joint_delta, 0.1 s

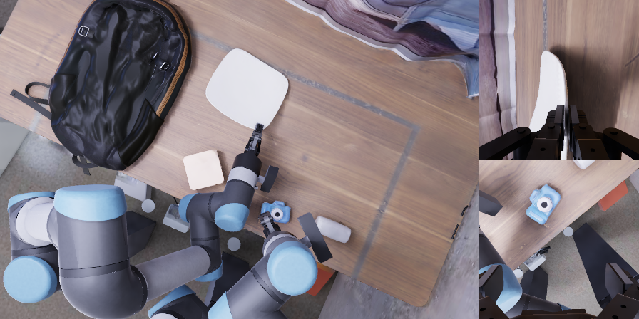R joints -203 -117 116 -89 -90 17, 331 -246 310, 0 0 -100, -64 -76 0, 85. L joints -242 -52 118 -188 -38 39, 570 -108 75, 85 9 -52, -52 -4 -86, 4. Camera 419 -118 1252, 5 2 -100, 40 -92 0

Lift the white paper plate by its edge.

L495490515446523568496
